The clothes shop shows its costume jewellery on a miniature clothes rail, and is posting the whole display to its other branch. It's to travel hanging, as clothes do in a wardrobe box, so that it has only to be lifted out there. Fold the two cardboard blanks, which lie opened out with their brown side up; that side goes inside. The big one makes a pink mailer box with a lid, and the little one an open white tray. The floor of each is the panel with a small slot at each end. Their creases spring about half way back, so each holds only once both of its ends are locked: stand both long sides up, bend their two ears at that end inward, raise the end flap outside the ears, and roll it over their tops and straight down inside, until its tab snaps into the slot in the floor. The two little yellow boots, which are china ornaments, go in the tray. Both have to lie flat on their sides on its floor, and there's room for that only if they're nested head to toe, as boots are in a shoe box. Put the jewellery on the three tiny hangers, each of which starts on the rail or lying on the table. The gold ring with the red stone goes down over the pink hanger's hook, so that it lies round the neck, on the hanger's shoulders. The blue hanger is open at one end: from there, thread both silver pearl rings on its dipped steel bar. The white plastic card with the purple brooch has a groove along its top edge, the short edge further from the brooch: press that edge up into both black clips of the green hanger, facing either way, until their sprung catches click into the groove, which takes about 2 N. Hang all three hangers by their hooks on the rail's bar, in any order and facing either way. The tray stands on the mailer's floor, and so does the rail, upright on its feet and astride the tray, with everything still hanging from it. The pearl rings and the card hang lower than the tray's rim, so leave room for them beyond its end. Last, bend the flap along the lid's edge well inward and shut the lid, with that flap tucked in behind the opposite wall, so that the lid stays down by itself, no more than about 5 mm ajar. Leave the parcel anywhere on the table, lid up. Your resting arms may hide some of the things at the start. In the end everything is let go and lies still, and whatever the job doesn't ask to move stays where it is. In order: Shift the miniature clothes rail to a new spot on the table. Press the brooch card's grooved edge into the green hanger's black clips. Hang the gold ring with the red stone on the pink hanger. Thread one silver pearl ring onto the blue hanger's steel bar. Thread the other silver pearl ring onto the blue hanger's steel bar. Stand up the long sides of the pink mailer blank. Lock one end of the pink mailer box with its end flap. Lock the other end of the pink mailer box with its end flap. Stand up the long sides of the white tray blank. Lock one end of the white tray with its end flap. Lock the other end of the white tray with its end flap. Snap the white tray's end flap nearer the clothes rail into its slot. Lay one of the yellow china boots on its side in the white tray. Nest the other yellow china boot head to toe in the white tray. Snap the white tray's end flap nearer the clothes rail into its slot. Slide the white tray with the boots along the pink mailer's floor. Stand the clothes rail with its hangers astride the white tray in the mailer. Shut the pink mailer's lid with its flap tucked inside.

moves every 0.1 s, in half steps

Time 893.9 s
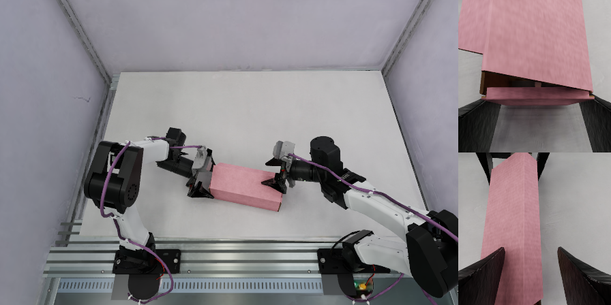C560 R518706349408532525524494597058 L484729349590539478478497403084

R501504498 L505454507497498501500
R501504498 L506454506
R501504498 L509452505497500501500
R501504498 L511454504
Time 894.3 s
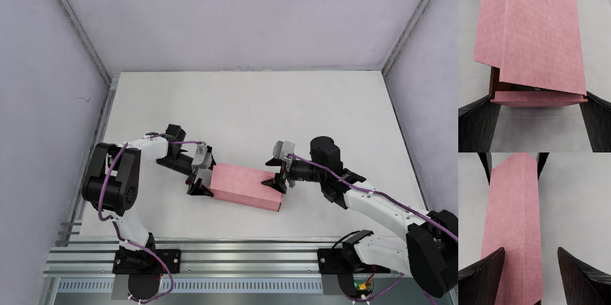C560 R518706349408532525524494597058 L484725350589539477478495403084

R501504498 L514456504
R501504498 L513460501497498501500
R501504498 L515458502497498501500
R501504498 L516456505
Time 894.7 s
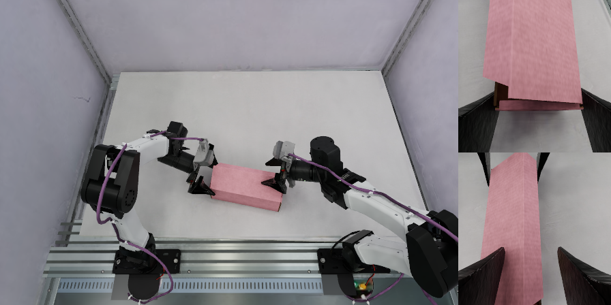C560 R518706349408532524524494597058 L485722349589539476477493403084

L518456506497498501500
R501504498 L513462505
L509470508
L505476507
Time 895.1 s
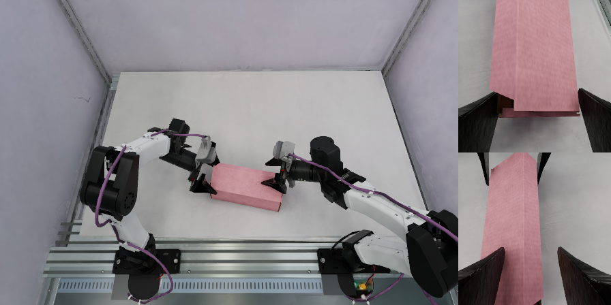C560 R518706349408532524524494597058 L487720349589539476478490403084

L505478507
L505478507
L505478507
L505480507
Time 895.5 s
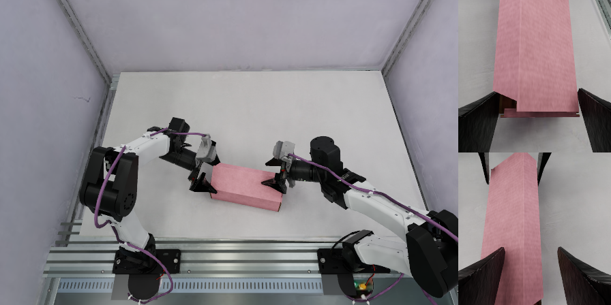C560 R518706349408532524524494597058 L487718349589539476478491403084

L504486505
L501494503
hold
hold
